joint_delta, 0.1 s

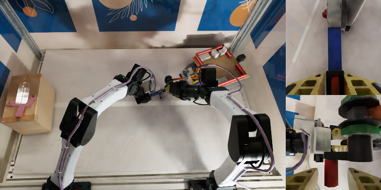R joints 3 103 65 -13 -58 25, 399 -140 139, 28 87 -41, 16 -46 -87, 34. L joints -35 133 106 -37 17 31, 423 -45 42, 18 -47 -86, -93 -36 0, 18. Camera -37 -10 905, 48 -1 -88, -2 -100 0

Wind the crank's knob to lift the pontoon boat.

R501497497509505503501 L500500500500500500498
